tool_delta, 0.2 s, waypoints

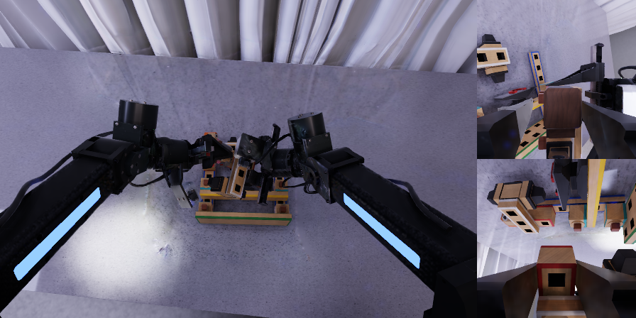R -3 564 247, -76 61 24, -23 10 -97, 31. L -50 518 249, 79 57 23, 61 -76 -22, 57. Camera 709, -2 91 42, 100 2 0

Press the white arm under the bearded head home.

R498500500500500500486 L499501473500501500501
